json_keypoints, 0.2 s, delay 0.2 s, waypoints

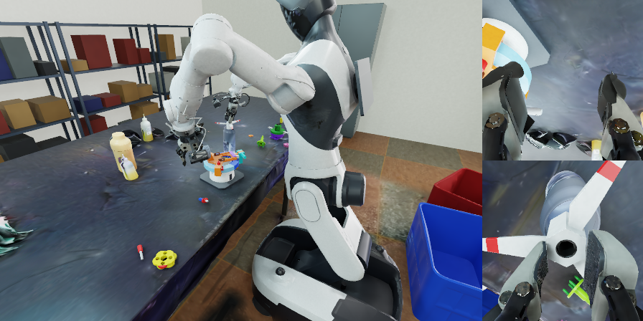R 513 -157 207, 17 18 -97, 73 -68 0, 29. L 369 330 201, 8 -21 -97, 58 80 -13, 56. Camera -279 985 684, 46 -75 -47, -85 -53 0
{"right": {"points": [491.9, -178.6, 323.2, 494.8, -140.2, 206.9, 530.7, -173.9, 207.1]}, "left": {"points": [359.6, 355.3, 318.0, 390.8, 360.2, 196.1, 346.7, 299.1, 206.1]}}

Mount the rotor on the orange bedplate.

{"right": {"points": [489.9, -171.8, 378.7, 505.1, -141.7, 263.0, 519.6, -155.4, 263.1]}, "left": {"points": [360.6, 341.1, 317.2, 416.1, 341.6, 204.2, 368.5, 281.7, 206.5]}}
